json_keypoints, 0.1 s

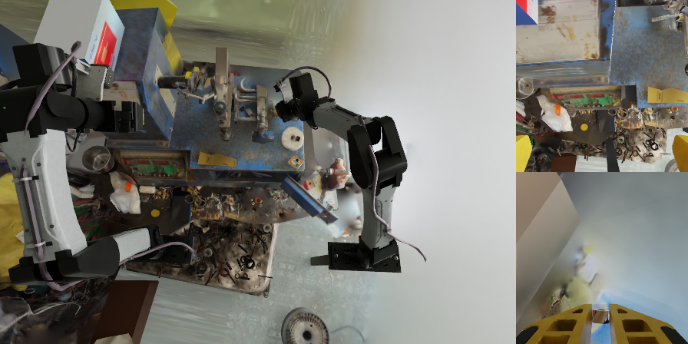R 492 -59 280, 50 36 -79, 53 -85 -5, 10. L 272 347 573, 48 -3 -88, -2 -100 2, 94. Camera -39 12 1132, 32 1 -95, 4 -100 1
{"right": {"points": [432.3, -102.6, 374.8, 484.1, -46.4, 281.0, 499.8, -71.5, 279.4]}, "left": {"points": [214.7, 350.3, 678.9, 270.6, 290.0, 574.6, 273.0, 404.0, 572.3]}}

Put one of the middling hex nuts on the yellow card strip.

{"right": {"points": [429.7, -103.8, 390.5, 486.4, -50.6, 298.5, 497.0, -67.5, 297.5]}, "left": {"points": [214.7, 350.4, 679.1, 270.6, 290.1, 574.7, 273.1, 404.0, 572.5]}}
